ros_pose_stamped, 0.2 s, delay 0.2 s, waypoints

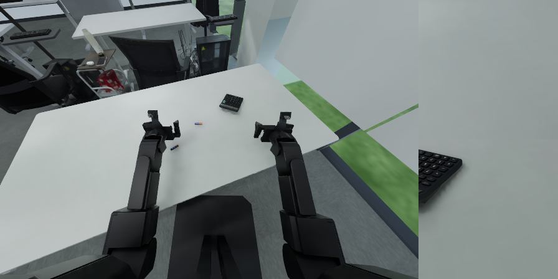R 550 -234 112, 93 1 -36, 0 -100 -1, 99. L 557 232 113, 94 0 -35, 0 -100 1, 99. Base. Camera 218 23 545, 50 2 -87, 1 -100 -1
right_pose: {position: {x: 0.5497, y: -0.2338, z: 0.1118}, orientation: {x: -0.824, y: 0.002, z: -0.567, w: 0.005}}
right_gripper: {position: 0.0992}
left_pose: {position: {x: 0.5573, y: 0.2324, z: 0.1128}, orientation: {x: 0.822, y: 0.004, z: 0.569, w: 0.006}}
left_gripper: {position: 0.0990}
base: {forward: 0.0000, left: 0.0000, turn_left: 0.000}

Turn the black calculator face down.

left_pose: {position: {x: 0.5573, y: 0.2324, z: 0.1130}, orientation: {x: 0.822, y: 0.004, z: 0.569, w: 0.006}}
base: {forward: 0.0166, left: 0.0113, turn_left: -0.016}
